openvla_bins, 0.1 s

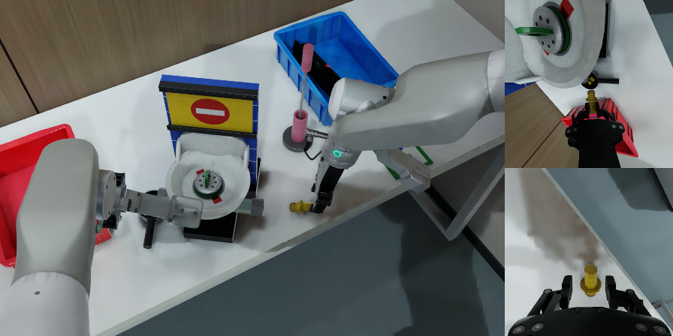R 115 50 906, -15 54 83, -16 82 -56, 35. L -221 57 860, -4 11 99, -12 99 -12, 16. Camera 830, 0 -56 -83

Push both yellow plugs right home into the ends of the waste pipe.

127 132 132 128 127 125 129 128 128 128 128 128 128 0
